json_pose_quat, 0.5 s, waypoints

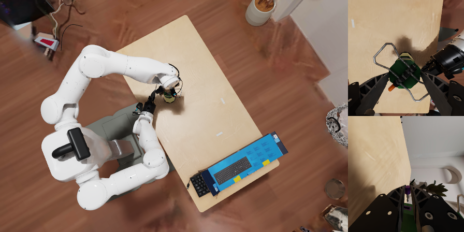R 431 186 97, 62 74 -26, 17 19 97, 12. L 498 138 207, 1 0 -100, -100 -9 -1, 70. Camera 388 -162 1407, 6 12 -99, 90 -43 0
{"right": {"position": [0.431, 0.186, 0.097], "rotation": [0.205, 0.275, 0.744, 0.573], "gripper": 0.012}, "left": {"position": [0.498, 0.138, 0.207], "rotation": [0.002, -0.738, 0.675, -0.004], "gripper": 0.070}}

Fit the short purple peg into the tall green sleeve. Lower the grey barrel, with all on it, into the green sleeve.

{"right": {"position": [0.442, 0.176, 0.097], "rotation": [0.206, 0.276, 0.744, 0.573], "gripper": 0.000}, "left": {"rotation": [0.001, -0.738, 0.675, -0.002], "gripper": 0.056}}
